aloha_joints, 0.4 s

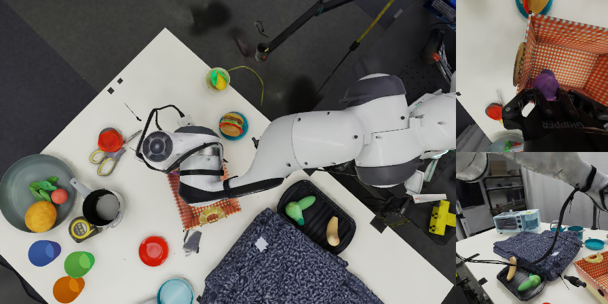R joints -33 55 -13 -71 13 125 -30, 561 -501 85, 0 0 -100, 31 95 0, 37. Camera 551 -309 1215, -10 -9 -99, -67 74 0
[-0.572, 0.964, -0.226, -1.239, 0.229, 2.185, -0.519, 0.42]

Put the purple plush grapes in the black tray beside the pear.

[-0.564, 0.870, -0.238, -1.264, 0.217, 2.114, -0.506, 0.00]
